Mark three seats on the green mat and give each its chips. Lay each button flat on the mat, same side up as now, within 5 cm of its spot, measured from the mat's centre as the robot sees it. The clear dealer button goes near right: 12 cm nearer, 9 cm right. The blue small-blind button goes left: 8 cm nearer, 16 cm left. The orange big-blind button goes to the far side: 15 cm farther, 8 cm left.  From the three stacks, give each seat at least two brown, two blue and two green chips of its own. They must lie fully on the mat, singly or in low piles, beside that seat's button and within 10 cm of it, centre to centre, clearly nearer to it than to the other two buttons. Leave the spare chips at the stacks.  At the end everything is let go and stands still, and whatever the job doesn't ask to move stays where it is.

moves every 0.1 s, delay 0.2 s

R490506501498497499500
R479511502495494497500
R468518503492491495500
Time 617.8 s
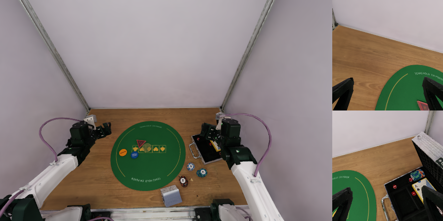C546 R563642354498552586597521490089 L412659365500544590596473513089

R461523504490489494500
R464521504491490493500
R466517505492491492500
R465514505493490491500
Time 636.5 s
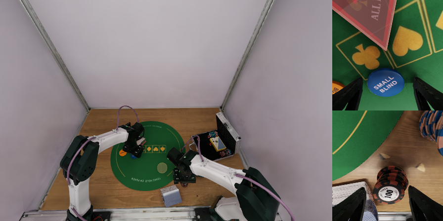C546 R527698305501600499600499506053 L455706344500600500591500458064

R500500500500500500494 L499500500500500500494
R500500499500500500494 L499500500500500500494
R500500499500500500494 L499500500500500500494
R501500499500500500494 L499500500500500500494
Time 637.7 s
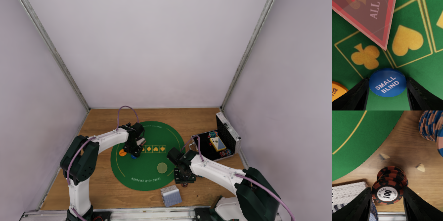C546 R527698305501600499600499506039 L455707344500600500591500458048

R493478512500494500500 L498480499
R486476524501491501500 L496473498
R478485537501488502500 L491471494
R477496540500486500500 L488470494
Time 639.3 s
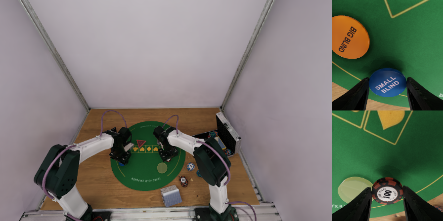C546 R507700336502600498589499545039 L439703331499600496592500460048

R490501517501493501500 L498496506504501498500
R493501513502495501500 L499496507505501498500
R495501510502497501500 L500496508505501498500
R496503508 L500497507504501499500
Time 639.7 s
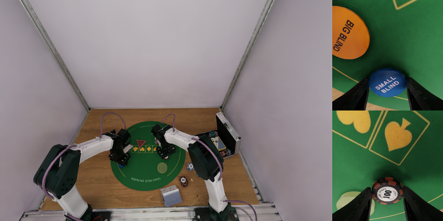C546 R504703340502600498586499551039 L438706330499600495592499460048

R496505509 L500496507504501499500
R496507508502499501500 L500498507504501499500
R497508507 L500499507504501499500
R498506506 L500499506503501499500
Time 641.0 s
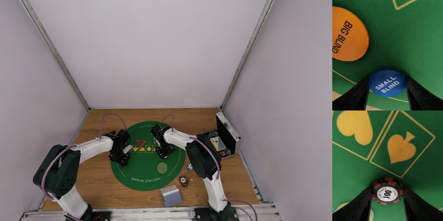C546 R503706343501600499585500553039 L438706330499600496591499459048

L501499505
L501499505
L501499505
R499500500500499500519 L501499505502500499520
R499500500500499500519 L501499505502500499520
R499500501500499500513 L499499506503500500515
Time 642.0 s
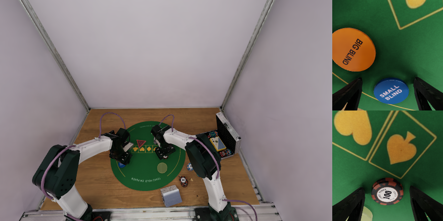C546 R503707342502600499584499554057 L439706334501600503591500459066

R499503501 L499499492497500501500
R499503501 L500499495
R499503501 L501499497
R500503500
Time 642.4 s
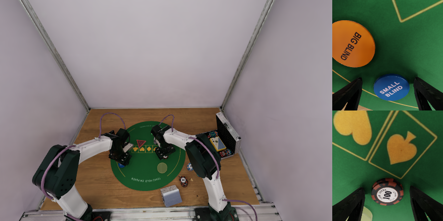C546 R503707342502600499584499554057 L438706332500600500591500459066

R500503500
R500503499
R500503499
R500503499
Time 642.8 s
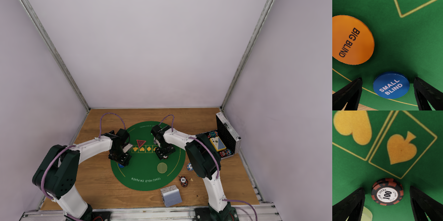C546 R503707342502600499584499554057 L438706331500600499591500459066

R500503500
R500503499
R500503500
R500503500
R500503500
R500503500
R500503500
R500503499
R500500499
R500497499
R500492500 L500495501
R500486499 L500490500
R501476499 L500485501
R501466499500501500500 L500481501501499500500
R511458494500502501500 L500478506503497499500
R521452488501503501500 L500477511505496498500
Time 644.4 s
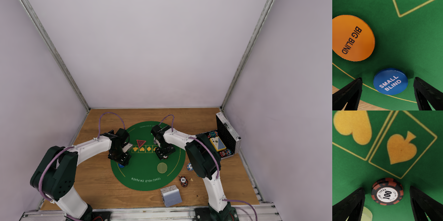C546 R503706342502600498584499554057 L438704331500600500591500459066

R525453485501503501500 L499480511505496498500
R532452480502504501500 L498482515506495497500
R535456477502503501500 L497485518507494497500
R538462473500503501500 L496485522507494497500
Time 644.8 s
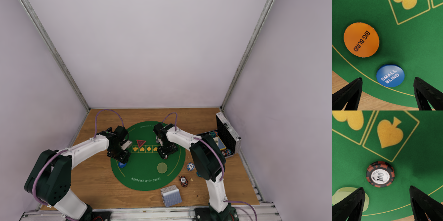C546 R507700341502600498585499552057 L438699333502600505592500461066

R540462473500503501500 L496485527509493497500
R540462474501503501500 L496485529509493496500
R539464473 L497487529510493496500
R540466471501502500500 L497489529510494496500
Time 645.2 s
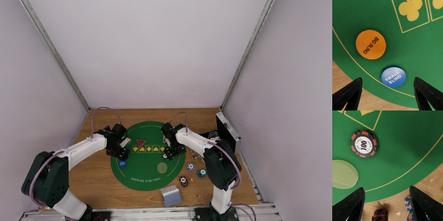C546 R518693335502600498587499548057 L437696336503600509594500465066

R539469471500502500500 L498492528509494496500
R537472472500502500500 L498493527509495497500
R527477477 L498493523507496497500
R523485479 L498499520507496498500
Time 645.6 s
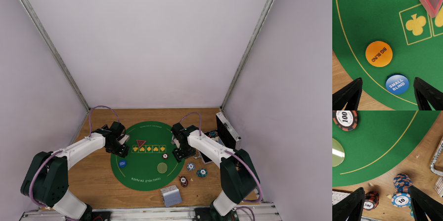C546 R531687329501600499589500545057 L436694341505599516596500470066

R520492481500500500500 L498503517506496498500
R520495481 L499506515506497498500
R515492487 L498509511504497498500
R508492493503501501500 L496511507502497499500
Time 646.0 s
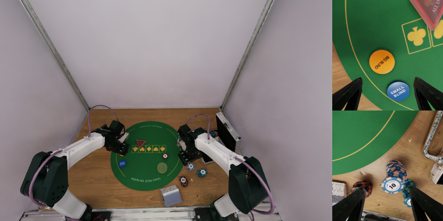C546 R537687325502600497590500544057 L437694345506598521596500472066

R504494497503500501500 L496510506
R503497497503501501500 L495510505
R503498497503501501500 L495511504
R502498498503501501500 L495512503
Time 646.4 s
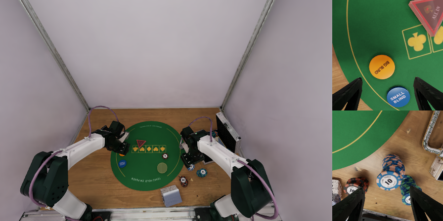C546 R539688323502600496590500544057 L437695346507597524596500473066

R502498499503501502500 L495512503
R502494500503501502500 L495512503
R502493499503501501500 L495511503
R501490499 L495510503
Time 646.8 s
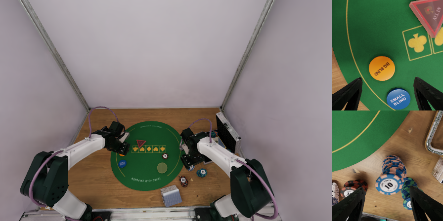C546 R539691323502600497590500544057 L437696346507597525596500473066

R501490498 L495510503
R501490497 L495510502
R501490497 L495510502
R501490496 L496509502
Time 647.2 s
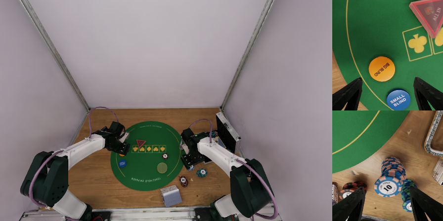C546 R539691323502600498590500543057 L437696346507597525596500473066

R502491496 L497507500
R502495496 L499503500
R502499497
hold
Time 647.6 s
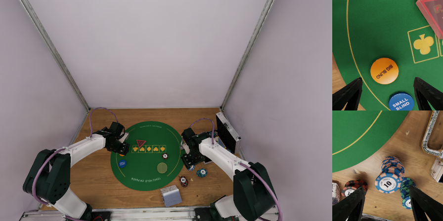C546 R539689323500600500590500543057 L436698347506597524597500475066

hold
hold
hold
hold
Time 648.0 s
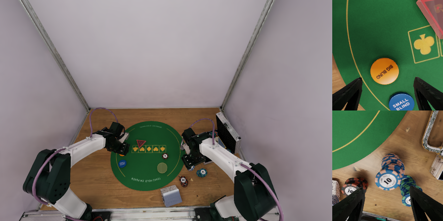C546 R540689322501600499590500543057 L436698347506597524597500475066

R500505501 L499506502
R500510502 L498513505
R500514502 L498519505
R500518502 L498523504
R500517503 L499519503
R499515504 L501513504
R499511506 L501507505
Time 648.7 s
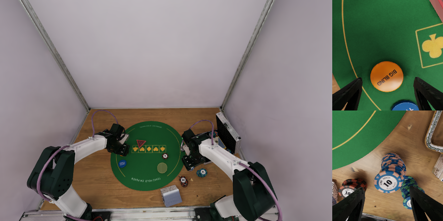C546 R540692322501600498590500543057 L435704347506597523597500476066

R499509505 L501504504
R499507505 L501502503
R500505504 L500502501
R500505503 L500502500
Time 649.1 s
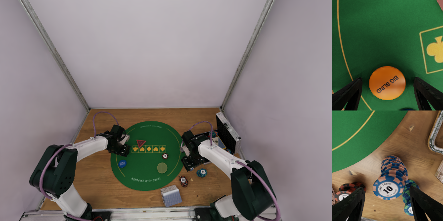C546 R540694322501600498590500543057 L435706348506597524597500476066

R500504503 L500502500
R500504503 L500502500
R500504502
R500503501500500500495 L500501500500502501495
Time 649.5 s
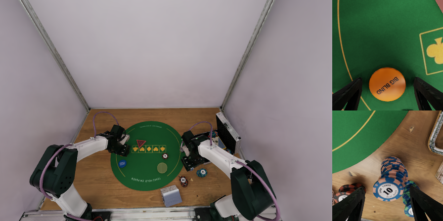C546 R540694322501600499590500543057 L435706348506597524597500476066

R500502501500500500495 L500501500500502500495
R500500501500500500494 L500500500500501500494
R500500500500500500494 L500500499500500500494
R500499500500500500494 L500500499500500500494
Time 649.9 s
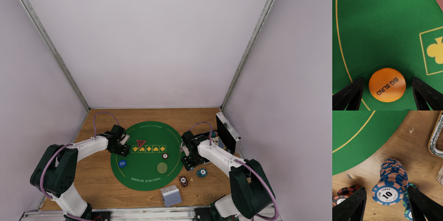C546 R540695323501600499590500543052 L435706348506597524597500475062

R500499500500499500494 L500501499500500500494
R500499500500499500494 L500501499499500500494
R500499500500500500494 L500500499499500500494
R500499500500500500494 L499501499499500500494
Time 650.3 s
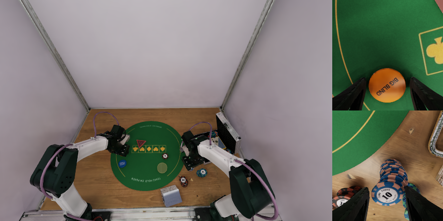C546 R540695323501600499590500543043 L435706349506597524597500474054

R500499500500500500494 L499500499499500500494
R500499500500500500494 L500501499499500500494
R500499500500500500495 L500501499499500500494
R500499500500500500495 L500500499499500500495
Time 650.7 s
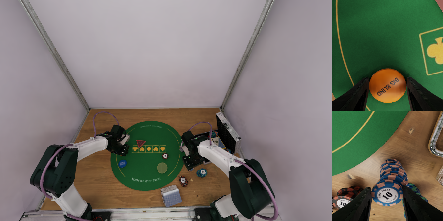C546 R540695323501600499590500543039 L435706349506597524597500475048

R500499500500500500507 L500500499499500500495
R500492500 L500490499499500500507
R500484500 L500480499
R494480503500499500500 L507473510
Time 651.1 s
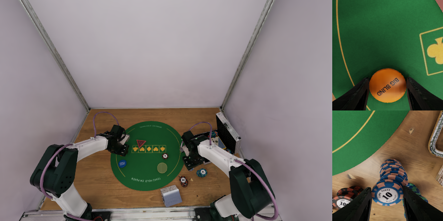C546 R540695323501600499590500543039 L435706349506597524597500475047

R488477507 L514468522502501500500
R480484511502498501500 L523471538504502499500
R475493511 L528483541503502499500
R473501511499498500500 L529492536501503500500
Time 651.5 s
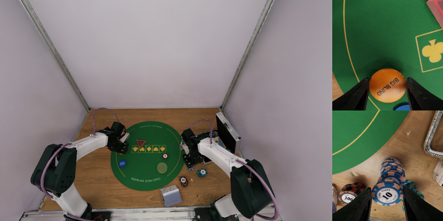C546 R538690325501600500590500544039 L436700353506597523597500474047

R470505514 L530494535
R467505517501499500500 L530491537502502500500
R465506518 L530488540503502499500
R464508520503499501500 L531488540503502499500
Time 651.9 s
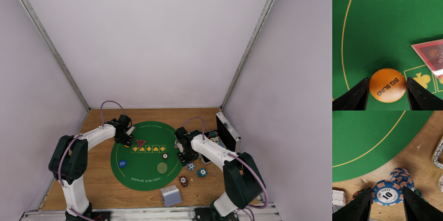C546 R532692327502600497588500547039 L443701363506598521596500471047

R465510521503500502500 L531489538
R466511521503500502500 L530490536501502499500
R474506516503500503500 L523490523
R478508513503500503500 L519493517
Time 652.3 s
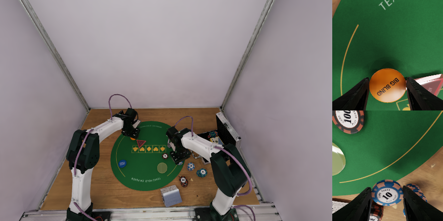C546 R523696330503600496587499549039 L450701377507597522595500468047

R482509511503500503500 L516495513
R482512511503500502500 L518495517
R482512511503500502500 L519496517503501499500
R484507510504500502500 L515494510
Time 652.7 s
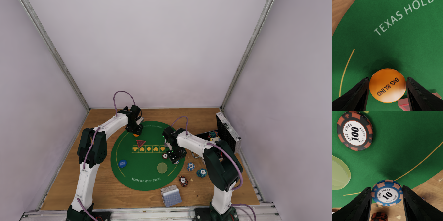C546 R519701333503600496587499550039 L454703384507597521594500467047

R486504509504500503500 L512494507
R488502508504500503500 L510494505503500499500
R489504507503500502500 L510495506504500499500
R491506505 L510497507504500499500
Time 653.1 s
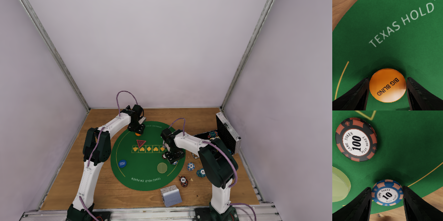C546 R517704334503600497586499550039 L455705386507598520594500466047

R492507503 L511498507504500498500
R492506503 L511499507504500498500
R493504502 L511498507505500498500
R494504501 L511498507505500498500
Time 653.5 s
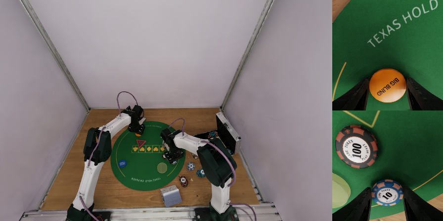C546 R516705335502600497586499550039 L455706385507598519594500466047

R494503500 L511498508505500498500
R495503499 L511498507505500498500
R495503499 L511498507505500498500
R495503499 L511498507505500498500
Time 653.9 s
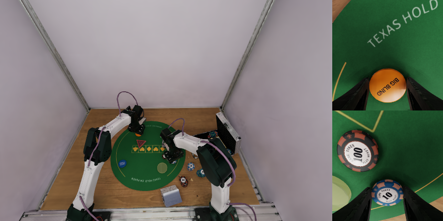C546 R515705335501600498586500551039 L455706385506598519594500466047

R496503499 L510498507505500498500
R497502499 L510498507504500498500
L510497507504500497500
L510497507504500497500
L510497507504500497500
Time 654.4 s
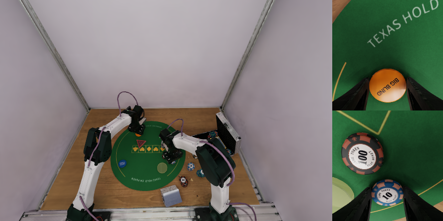C546 R514706335501600499586500551039 L455706385506598519594501467047

L510497507504500497500
L505498501
L497500496
L493501495497499501500
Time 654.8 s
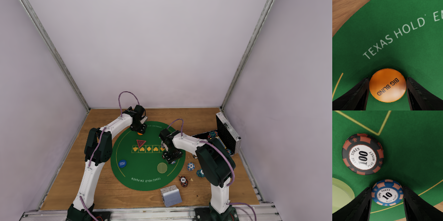C546 R514706335501600499586500550039 L459706389509596525594501466047

L493501495497499502500
L494501494497500502500
L495501495497500502500
L496500497
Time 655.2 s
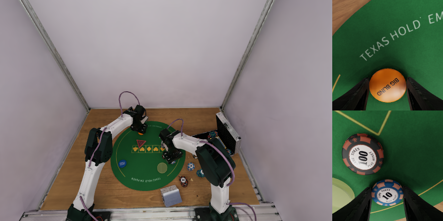C546 R514706335501600499586500550039 L460706388509596525594500466047

L497499499
L498499501
L499498503
L499498504
